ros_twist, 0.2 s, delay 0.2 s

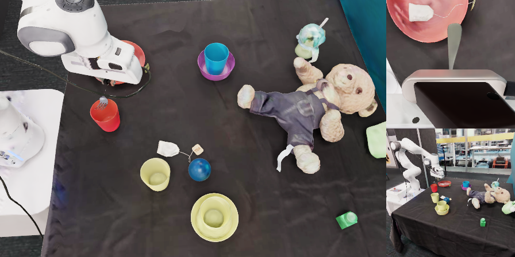R 339 39 137, 0 1 -100, 96 -28 0, 3. Camera 542 -483 851, 3 45 -89, 100 -6 0

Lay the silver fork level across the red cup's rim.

twist: {linear: {x: -0.018, y: -0.051, z: -0.020}, angular: {x: 0.00, y: 0.00, z: 0.00}}
gripper: {position: 0.000}
